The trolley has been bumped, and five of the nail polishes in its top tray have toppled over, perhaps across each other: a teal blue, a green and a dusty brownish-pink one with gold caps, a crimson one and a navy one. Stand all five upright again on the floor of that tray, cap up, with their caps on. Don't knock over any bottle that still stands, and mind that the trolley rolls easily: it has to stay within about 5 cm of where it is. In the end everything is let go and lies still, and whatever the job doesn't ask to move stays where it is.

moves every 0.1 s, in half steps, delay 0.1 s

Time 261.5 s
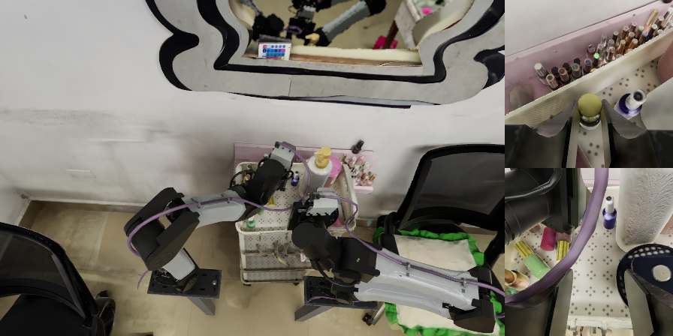C558 R538683336491527596599508507051 L529695374546532583587500451020

L496508500
L496508500
L496508498
L498508498
L498508498
L498508498
L498508498
L498508498
L498508498
L498506498
L498506498
L498506498
L498506498
L498506498
L498506498498500502524
L500506498498500502524
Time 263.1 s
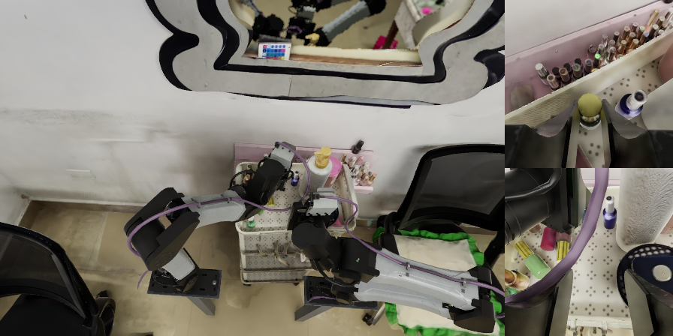C558 R538683336491527596599508507051 L529696373546534582587501451025

L502500498500500500518
L512464509509500490500
L515450513513500485500
L513450513513498485500
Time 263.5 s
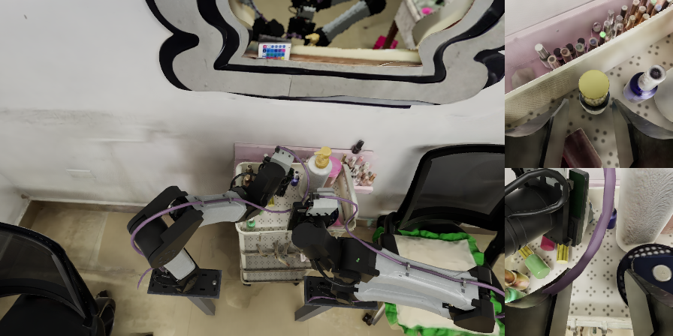C558 R538683336491527596599508507051 L527702372543541580587504451043

L513450513513500487500
L508446504511500487500
L500442494511500489500
L485438483507500490500
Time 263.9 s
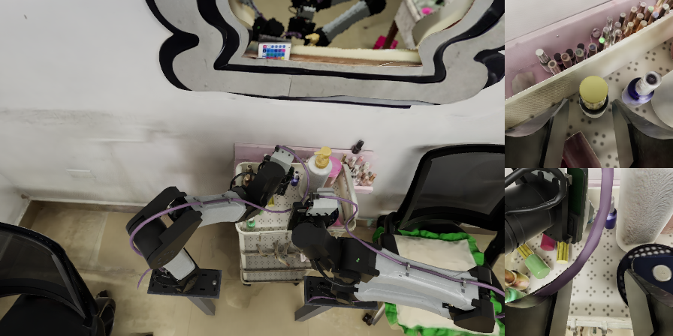C558 R538683336491527596599508507051 L527697372544537582587502451043

L470444472502500494500
R492506504494498500482 L444462473492498502500
R485510509490498499482 L423482479484496507500
R483510511490498501488 L431510486479498513500
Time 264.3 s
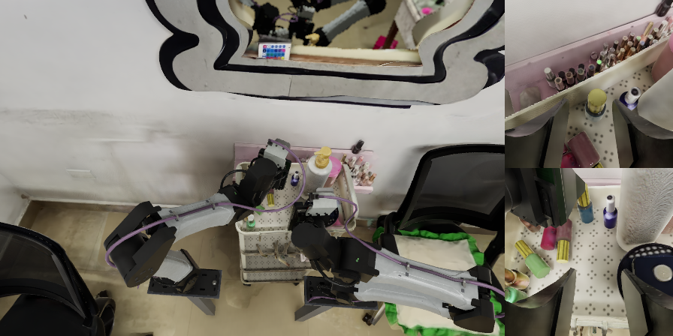C558 R537684336491529595599507508034 L522683371545528585589499454043

R477506517486498503500 L434522504475498515500
R469500522484496507500 L443524517473500516500
R460498526480496507500 L440510530473498514500
R450502525477494511500 L438502530475502513500
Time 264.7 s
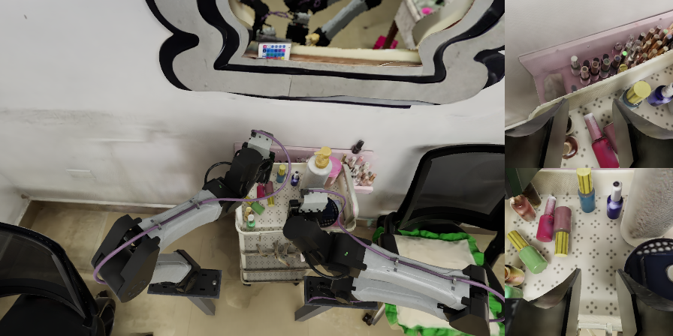C558 R534689339492539592600503507034 L509682376536537586592500461043

R445506523477494515500 L440508524473506512500
R447510521479496517500 L445522517471510512500
R457498517485498519500 L470528504473512510500
R459494518489498519500 L478534495475514509500
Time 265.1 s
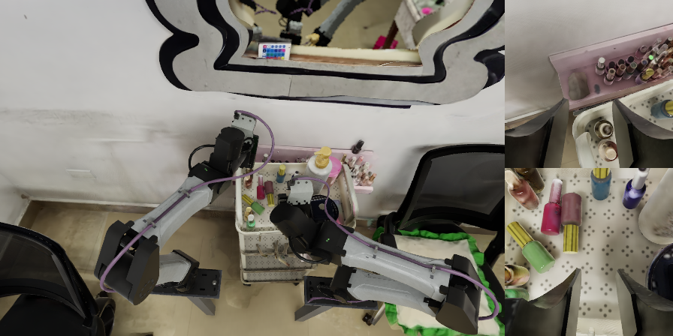C558 R528696341491551585600502509034 L497678383531542585594500465043

R463486520493498520500 L481536489478512507500
R463488522495500518500 L479532489480512505500
R467488522495500516500 L478524493482508505500
R471482522497500516500 L487518491484510503500
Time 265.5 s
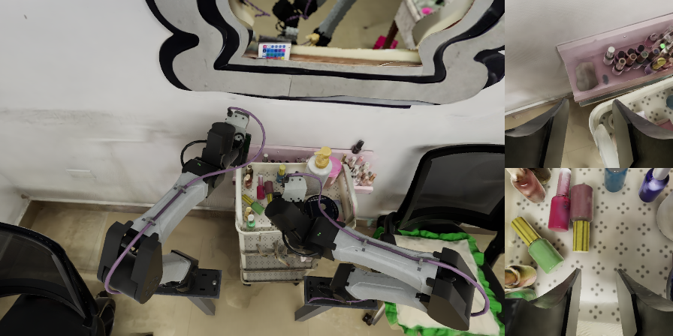C558 R525699342489556582599505510034 L492681383531548582593501464043

R477476521501502516500 L496514492486510501500
R477474519501502514500 L496516492486508501500
R479478519501500512500 L497516490488508501500
R479482521499502512500 L492514492488508501500
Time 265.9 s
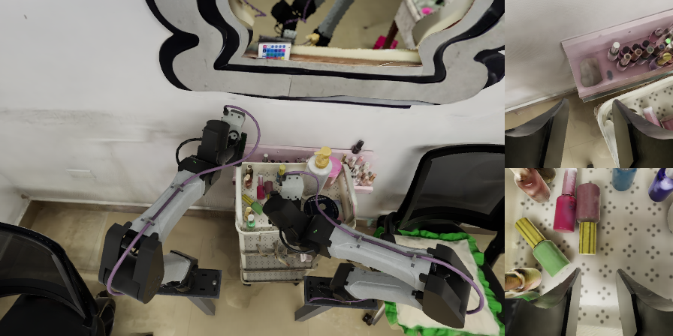C558 R523700343487557581599507511034 L490681383531550581593501463043

R481482521499502512500 L490514491488508501500
R483480521501502512500 L494512492488508501500
R485474519503502512500 L501510490490508499500
R485472517503502512500 L507508490490508499500
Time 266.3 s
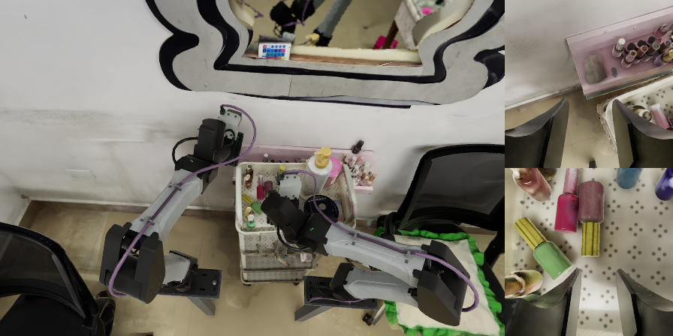C558 R522702344487558580599508511034 L488682383531551580593502463043

R487472515503502510500 L509510490490506499500
R489474515504502508500 L509510490490506499500
R491474515504502508500 L509510490490506499500
R491478513504502508500 L506510492492506500500
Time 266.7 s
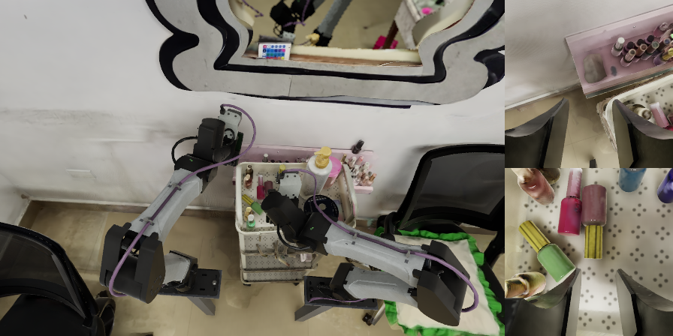C558 R521700345486557581599510510034 L488682383532552579592501462043

R494486508 L504512494494504500500
R496492502 L502510496
R498496500 L500506498
hold
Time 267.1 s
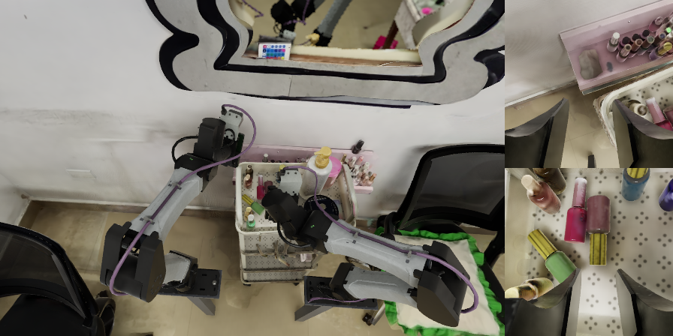C558 R521699346485556581599512510034 L489683382534554577592500460043

hold
hold
R502512508500500500495
R501526516500500500495
R499538520
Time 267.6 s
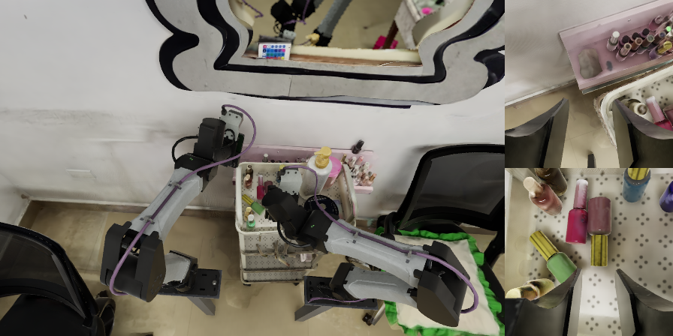C558 R520698347485555582599514509030 L489683382534555577592500460043

R499548514
R502552506498496494500
R504540502498496494500
R506534502498496494500
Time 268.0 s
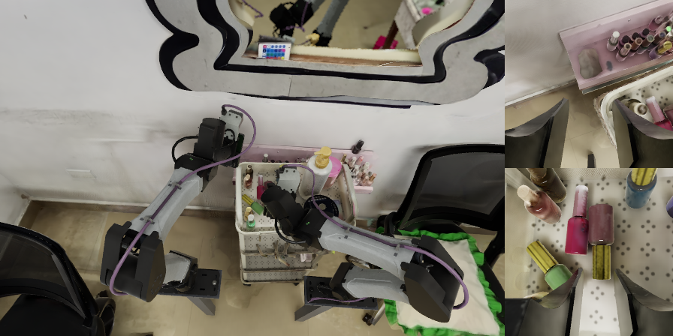C558 R519702350484555582599515509030 L489683382534555577592500460043

R506534502498496494500
R508540500498498494500
R510542497496498492500
R510540497496498492500
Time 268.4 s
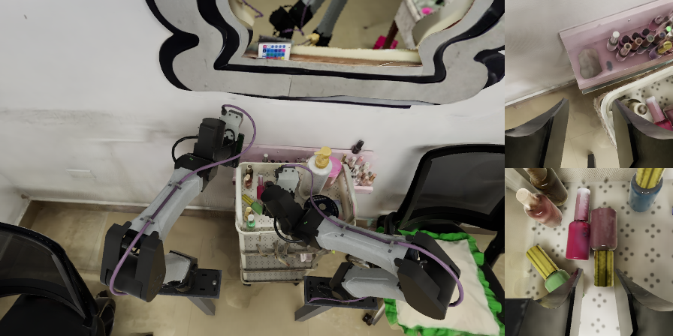C558 R518704351484555582598516509030 L489683382534555577592500460043

R510538499496498492500
R512536497496498492500
R512532495496496492500
R512528493496496492500
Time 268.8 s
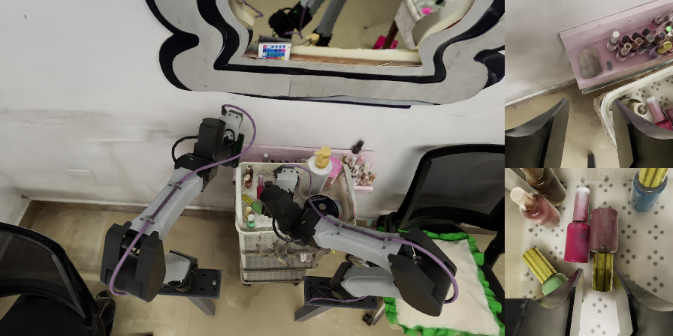C558 R518706352484555582598516509030 L489683382534555577592500460043

R513526491496498492500
R515528491496498492500
R515528491496498492500
R513524491496498492500
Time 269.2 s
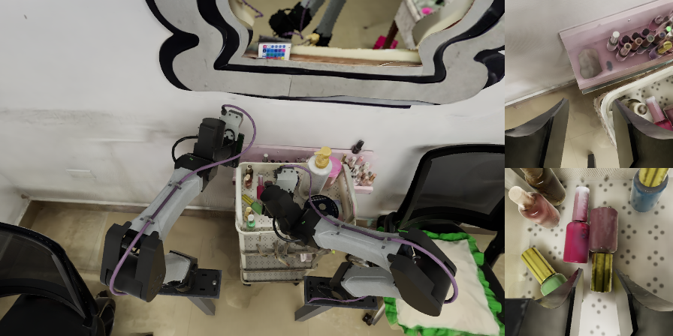C558 R519707351484555582598515509030 L489683382534555577592500460043

R506514494
R502506498
hold
hold
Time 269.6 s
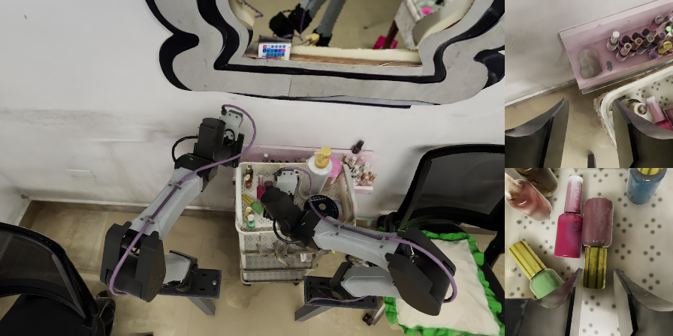C558 R519709351485557581599512510030 L489683382534555577592500460043

hold
hold
hold
R500500500500500500479
R500500500500500500479
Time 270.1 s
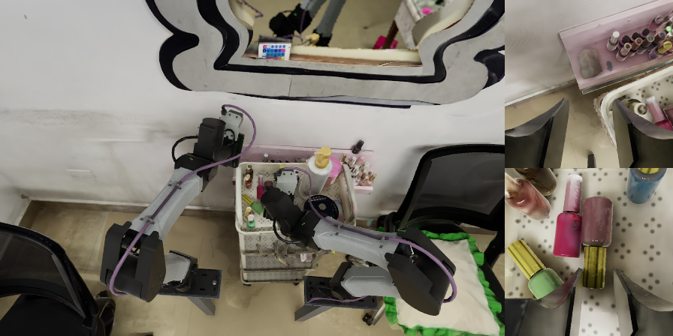C558 R519709351485557581599512510022 L489683382534555577592500460043

R500500500500500500488
R500500500500500500490
R500500500500500500490
R500500500500500500490
R502488500500498498490 L507502516
R502478498500496496490 L512502533
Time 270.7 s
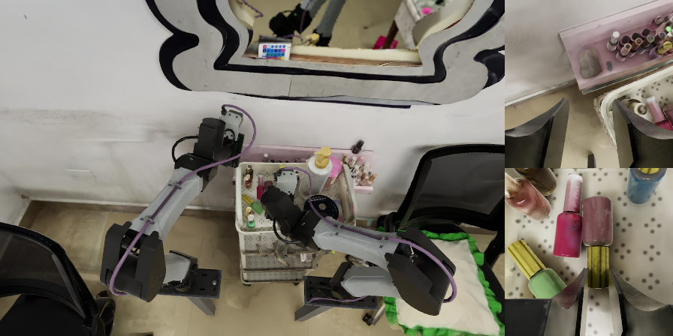C558 R519709351485557581599512510020 L489683382534554577592500460043

R504468498499490488490 L515500543
R506458498497484482490 L519488547
R506450496496476474490 L514470539506500496500
R506444496496472472490 L510466527508500496500
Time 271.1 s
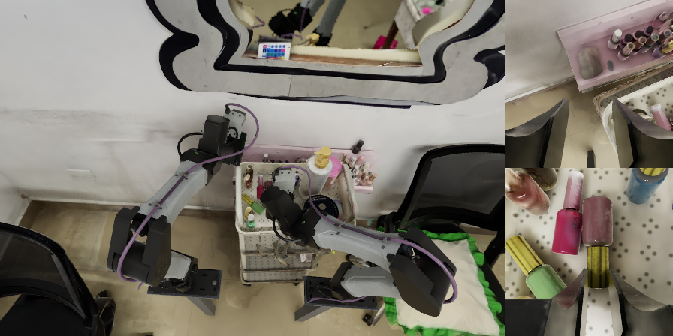C558 R520707351485559579599504516020 L491687387533557575592499460043

R508446494494468466490 L507472516506500496500
R511450491492466461490 L505476512506500496500
R513456489493464457490 L505476512506500498500
R515462487491462455490 L505478512
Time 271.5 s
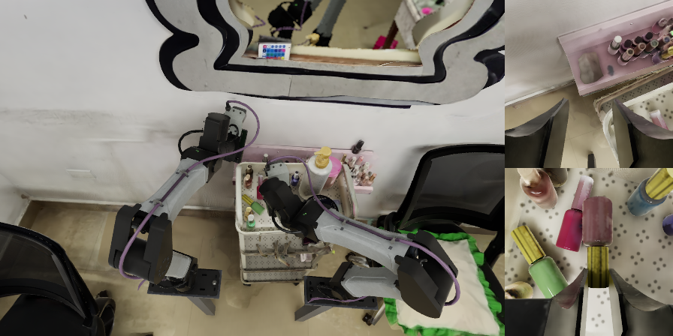C558 R520701350483564575594489531020 L491686388533556576592499460043

R517468483489462453490 L505480510
R517474483489462453490 L504488506
R519478481489462453490 L502498502
R517478479487460453490
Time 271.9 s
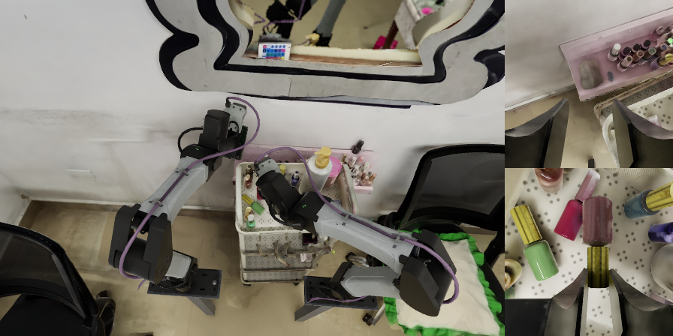C558 R522698349484570569583472548020 L491683389534554577592500460043

R515476479487460453490
R513476477487460453490
R516478475487458453490
R516480471487458453490
